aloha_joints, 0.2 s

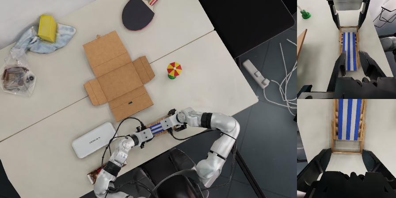R joints -78 -76 89 -18 46 34 33, 233 -144 12, 4 31 -95, 99 -13 0, 70. L joints -62 45 -64 -6 -39 26 -36, 239 -33 42, -8 -76 -65, -100 10 0, 30. Camera 223 -8 1354, 12 -7 -99, -50 -87 0
[-1.091, 0.792, -1.123, -0.110, -0.677, 0.461, -0.636, 0.36, -1.359, -1.329, 1.562, -0.319, 0.800, 0.585, 0.572, 0.84]

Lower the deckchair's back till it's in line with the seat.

[-1.127, 0.934, -1.091, -0.408, -0.701, 0.682, -0.449, 0.36, -1.493, -1.142, 1.578, -0.372, 0.861, 0.990, 0.512, 0.70]
